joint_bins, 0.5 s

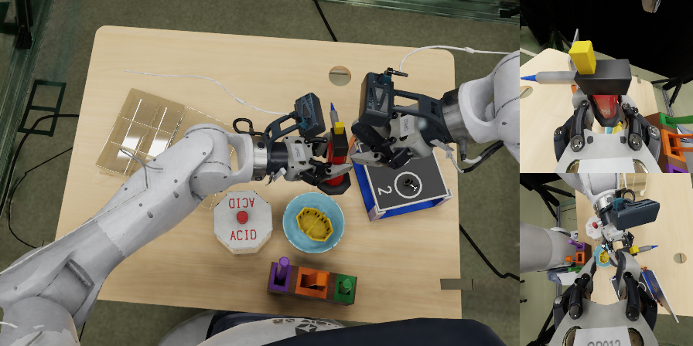R joints -11 -38 14 -97 17 -35 68, 402 -76 282, -9 73 -68, 97 -10 -23, 35. L joints 59 -66 -37 -83 36 -36 -17, 425 -74 166, 16 -96 -21, -94 -21 27, 34. Camera 125 50 1030, 29 2 -96, 8 -100 0

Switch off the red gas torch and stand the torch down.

141 91 119 172 135 128 156 72 126 129 130 128 127 129 129 0
